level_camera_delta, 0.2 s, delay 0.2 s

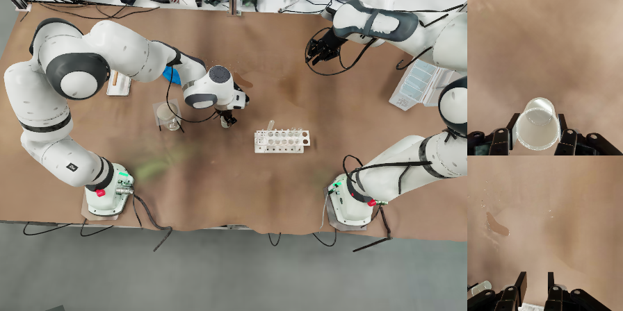R 332 842 694, -35 94 1, 93 35 -5, 30. L -20 1034 517, 4 100 3, 64 -1 -77, 47. Camera 1080, 2 95 32, 100 -2 0

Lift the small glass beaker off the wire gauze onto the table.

R448507500497489515500 L501476500500500500527
